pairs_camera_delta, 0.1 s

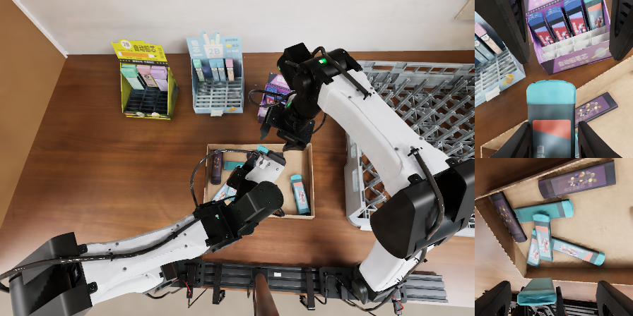R 92 -44 627, -30 42 86, 89 45 9, 60. L 50 7 635, 23 -66 71, 87 46 15, 30. Camera 750, -7 -37 -93

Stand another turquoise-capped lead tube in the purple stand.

R: position x=-4 y=+1 z=-10 rotation rx=+0.2 ry=-1.4 rz=+0.6 grip=+1 | L: position x=+1 y=-1 z=+0 rotation rx=+0.3 ry=+0.0 rz=-0.4 grip=-11
